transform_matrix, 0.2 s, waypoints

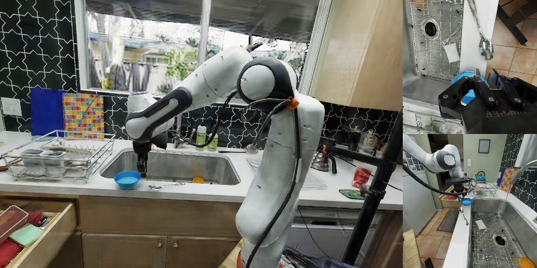R 525 29 86, 7 -14 -99, -73 67 -15, 32. Camera -113 492 505, 58 -77 -28, -77 -63 10
matrix: -0.685 -0.725 0.075 0.525 -0.727 0.672 -0.141 0.029 0.052 -0.151 -0.987 0.086; gripper: 0.032

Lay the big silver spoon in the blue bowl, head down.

matrix: -0.561 -0.826 0.056 0.501 -0.828 0.557 -0.073 0.000 0.029 -0.087 -0.996 0.081
